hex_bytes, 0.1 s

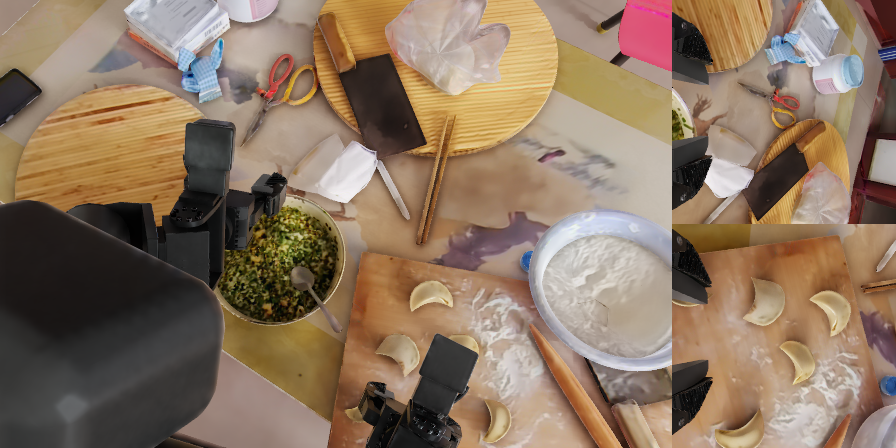R 98 902 151, 13 90 41, 90 7 -43, 51. L -122 781 427, 10 65 75, 99 1 -15, 48. Camera 995, 0 91 42, 100 0 0

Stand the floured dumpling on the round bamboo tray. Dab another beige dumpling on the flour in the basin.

8298558048108087E55DF7A98BA7D17F37F57F9710
